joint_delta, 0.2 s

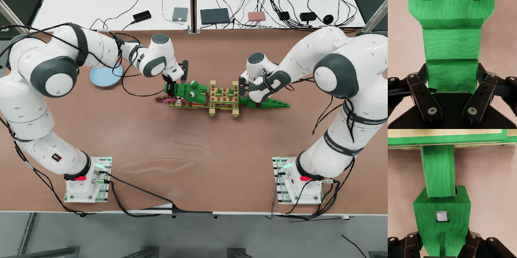R joints 46 13 -19 -144 -18 148 -41, 392 -367 30, -2 -25 -97, 99 -10 1, 59. L joints -32 20 -11 -120 3 141 48, 419 106 107, -1 -6 -100, -100 7 1, 76. Camera -268 -27 1087, 42 2 -91, 0 -100 -2

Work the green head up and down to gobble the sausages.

R495482493485477492486459 L501499501498500501501460
